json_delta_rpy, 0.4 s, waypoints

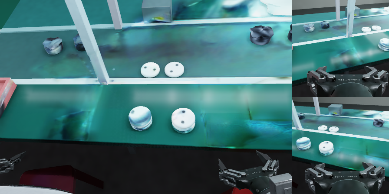R 304 -336 169, 80 22 -56, 27 -96 0, 102. L 299 334 172, 79 -23 -57, -27 -96 0, 102. Camera 1 -200 855, 58 16 -80, 10 -99 -12

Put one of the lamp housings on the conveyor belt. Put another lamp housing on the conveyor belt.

{"right": {"position": {"x": 17.7, "y": 16.0, "z": -9.9}, "rotation": {"roll": 0.0, "pitch": -0.1, "yaw": -0.2}}, "left": {"position": {"x": 22.2, "y": -43.3, "z": -12.5}, "rotation": {"roll": 0.3, "pitch": 0.2, "yaw": -1.8}}}
